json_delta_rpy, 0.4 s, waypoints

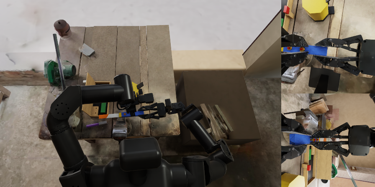R 359 -10 189, -6 98 -20, 100 7 0, 28. L 357 35 210, 1 -4 -100, -99 -16 0, 13. Camera 17 -13 1265, 41 0 -91, -1 -100 0

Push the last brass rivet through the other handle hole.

{"right": {"grip": 0.00}, "left": {"position": {"x": -0.4, "y": 0.1, "z": -4.4}, "rotation": {"roll": 0.1, "pitch": -0.1, "yaw": -0.2}, "grip": 0.06}}
